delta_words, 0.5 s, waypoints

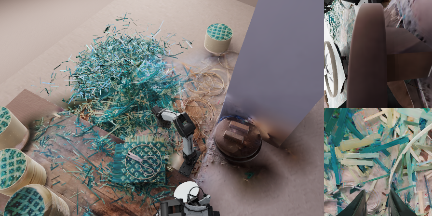R 22 1673 927, 10 97 22, 99 -8 -10, 27. L 173 1599 385, -27 59 76, 39 79 -47, 19. Camera 1751, 0 84 54, 100 0 0

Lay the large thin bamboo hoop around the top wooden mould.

R right 20 down 8 near 14 tipnear 3 cw 4 tipright 6 close 1 L left 24 up 20 away 5 tipaway 4 tipleft 6 close 19
